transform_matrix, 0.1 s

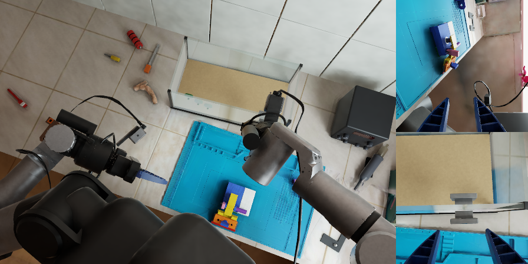R 453 43 133, 44 21 -87, 42 -91 0, 52. L 154 163 145, 30 -88 -36, -4 -39 92, 28. Camera 127 12 1055, 21 17 -96, 64 -77 0
right matrix: 0.793 0.417 0.444 0.453 0.363 -0.909 0.206 0.043 0.489 -0.003 -0.872 0.133; gripper: 0.052
left matrix: 0.953 -0.038 0.302 0.154 0.264 -0.389 -0.882 0.163 0.151 0.920 -0.360 0.145; gripper: 0.028

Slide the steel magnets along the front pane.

right matrix: 0.788 0.417 0.453 0.455 0.360 -0.909 0.211 0.043 0.500 -0.003 -0.866 0.134
left matrix: 0.953 -0.036 0.302 0.153 0.265 -0.388 -0.883 0.163 0.149 0.921 -0.360 0.145
